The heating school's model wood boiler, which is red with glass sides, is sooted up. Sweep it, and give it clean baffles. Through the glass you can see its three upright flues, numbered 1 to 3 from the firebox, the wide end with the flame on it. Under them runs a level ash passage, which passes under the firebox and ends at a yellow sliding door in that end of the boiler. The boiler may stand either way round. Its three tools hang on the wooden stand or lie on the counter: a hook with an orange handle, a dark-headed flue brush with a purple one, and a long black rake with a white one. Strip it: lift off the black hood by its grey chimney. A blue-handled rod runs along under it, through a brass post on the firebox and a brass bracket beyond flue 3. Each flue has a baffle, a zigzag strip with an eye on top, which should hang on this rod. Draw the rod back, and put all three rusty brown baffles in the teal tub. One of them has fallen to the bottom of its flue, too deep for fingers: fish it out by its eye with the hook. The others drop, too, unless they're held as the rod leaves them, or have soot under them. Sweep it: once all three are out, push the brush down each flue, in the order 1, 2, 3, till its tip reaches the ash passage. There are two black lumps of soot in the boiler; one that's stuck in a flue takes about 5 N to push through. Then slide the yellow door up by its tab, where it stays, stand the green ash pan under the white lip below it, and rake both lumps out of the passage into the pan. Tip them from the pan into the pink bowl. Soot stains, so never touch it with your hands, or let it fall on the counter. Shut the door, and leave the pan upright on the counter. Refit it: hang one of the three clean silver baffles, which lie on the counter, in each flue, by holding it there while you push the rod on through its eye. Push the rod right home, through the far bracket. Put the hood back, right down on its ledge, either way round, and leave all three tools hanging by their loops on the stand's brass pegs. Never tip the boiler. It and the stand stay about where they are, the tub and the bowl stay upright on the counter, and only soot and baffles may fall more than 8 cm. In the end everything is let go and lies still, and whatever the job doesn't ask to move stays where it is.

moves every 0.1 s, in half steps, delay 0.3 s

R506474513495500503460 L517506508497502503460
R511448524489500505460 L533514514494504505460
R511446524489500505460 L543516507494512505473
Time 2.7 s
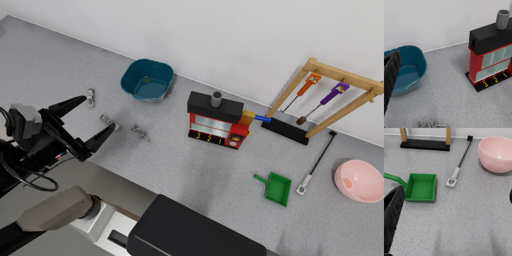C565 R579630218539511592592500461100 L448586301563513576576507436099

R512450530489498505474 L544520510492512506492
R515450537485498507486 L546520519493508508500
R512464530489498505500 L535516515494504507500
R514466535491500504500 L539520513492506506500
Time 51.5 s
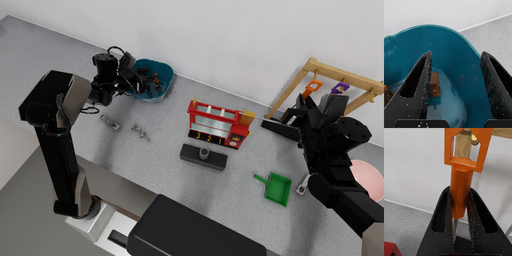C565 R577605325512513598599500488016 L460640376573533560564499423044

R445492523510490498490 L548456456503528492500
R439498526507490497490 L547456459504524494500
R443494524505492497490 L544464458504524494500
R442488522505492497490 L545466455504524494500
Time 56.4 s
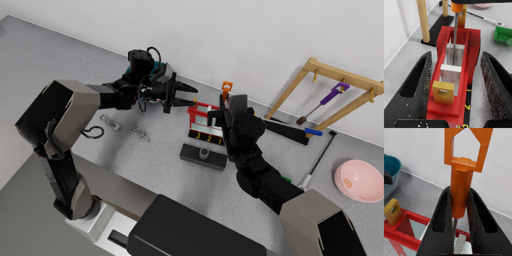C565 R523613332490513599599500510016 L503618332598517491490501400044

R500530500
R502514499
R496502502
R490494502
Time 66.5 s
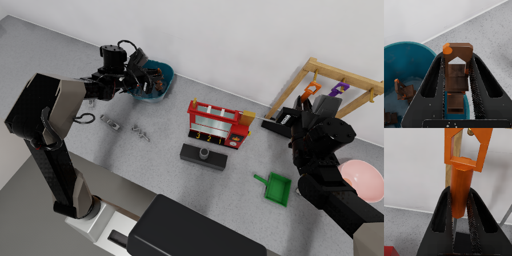C565 R577606325526515595596500473016 L469634370572542556559507420021

L453548532492484502490
L454550534494484501490
L457550535493484499490
L471534522496490500490
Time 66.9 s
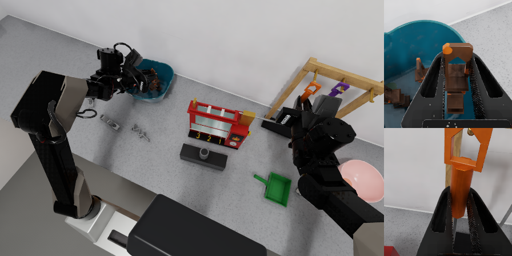C565 R577606325526515595596500473016 L461640376565545562568504427021

L477534517497492499490
L480532518497492499490
L477532517498492501490
L481528511496494502490
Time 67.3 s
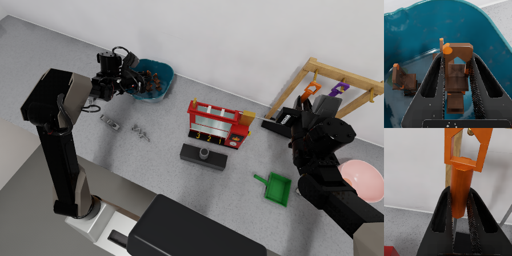C565 R577606325526515595596500473016 L456648381560547565573501432021

L487524506
L491522504
L493520503
L492522502
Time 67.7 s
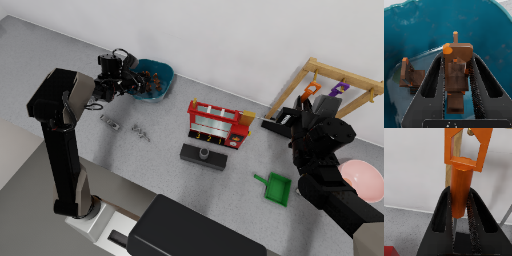C565 R577606325526515595596500473016 L453652383558547567575501434021

L491522500
L491522500
L492518502
L492512502
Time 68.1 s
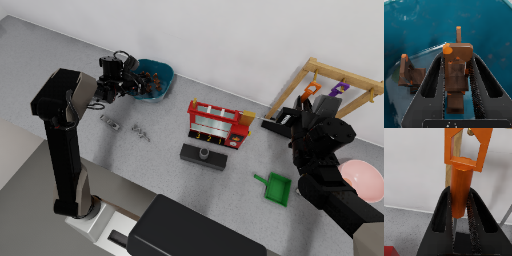C565 R577606325526515595596500473016 L453655384558547567575502434021

L494506501
L494502501499498498516
L494502501499498498516
L493504499500498500512
